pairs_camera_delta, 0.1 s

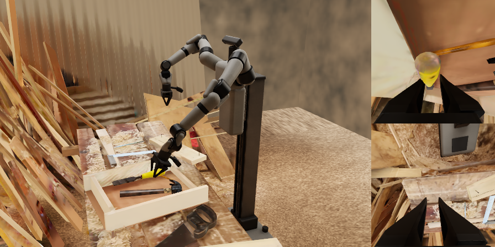R -126 -134 2343, 0 94 34, 21 33 -92, 24. L -154 243 1706, -47 85 24, 45 47 -76, 31. Camera 852, 0 -94 -34

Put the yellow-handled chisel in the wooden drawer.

R: position x=+0 y=+0 z=+0 grip=+1 | L: position x=-11 y=+2 z=+9 rotation rx=+0.3 ry=+0.2 rz=+2.1 grip=-31
